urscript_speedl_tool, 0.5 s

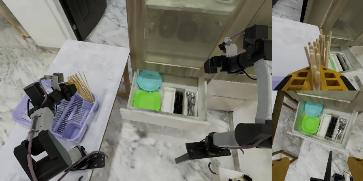R 332 572 409, -26 89 38, 97 23 12, 88. L -325 679 405, 51 32 80, 84 -37 -39, 7. Camera 860, -2 88 47, 100 2 0

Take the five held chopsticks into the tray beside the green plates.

speedl(in_tool([0.014, -0.054, 0.035, 0.45, -0.07, 0.17]), a=5) # right
rq_move(21) # right
speedl(in_tool([0.127, 0.015, -0.030, -0.02, 0.01, 0.01]), a=5) # left
rq_move(255) # left
